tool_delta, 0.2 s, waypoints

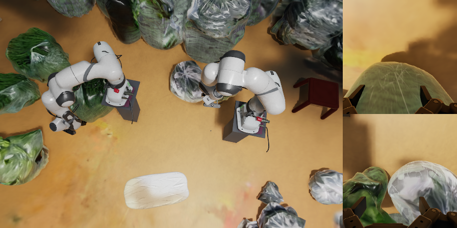R 335 1516 671, 4 94 34, -99 0 12, 88. L -764 1773 551, 21 87 44, -92 2 40, 88. Camera 1901, 2 95 32, 100 -2 0

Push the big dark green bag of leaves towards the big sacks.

R500500500500500500501 L461501511501493502499
